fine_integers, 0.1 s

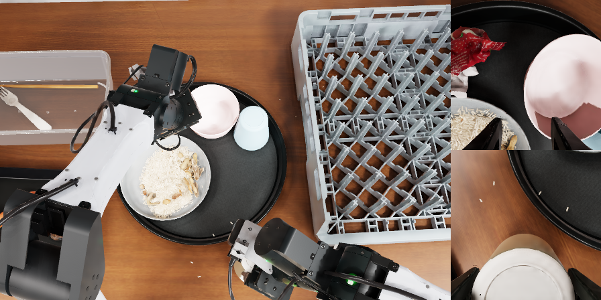R 125 -13 103, 22 46 -86, 90 -44 -1, 62. L 401 126 105, 39 -12 -91, 33 -91 26, 35. Camera 24 43 888, 36 -1 -93, -2 -100 0
12529,-1304,10306,-23680,-14703,-6390,6208,40097,12557,10485,28328,5691,5369,3530

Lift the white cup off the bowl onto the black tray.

12369,-2301,8319,-24100,-14541,-6163,5776,40459,12513,9893,28431,5905,5536,3564
